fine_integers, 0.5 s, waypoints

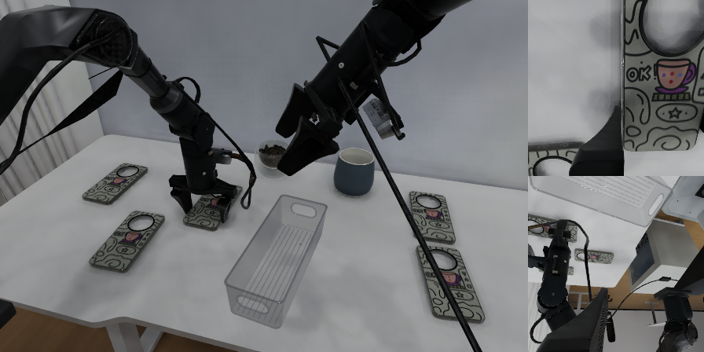R 275 -12 285, -14 57 -81, -97 -23 0, 98. L 436 192 14, 8 -1 -100, -6 -100 1, 80. Camera -158 -91 516, 82 21 -54, 25 -97 0
27452,-1167,28534,-20972,16559,6849,9798,43630,19197,1389,31292,-988,1239,7972

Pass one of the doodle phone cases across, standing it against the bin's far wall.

27468,-1177,28526,-20977,16558,6833,9838,36534,15613,11665,28256,-8533,1744,6945
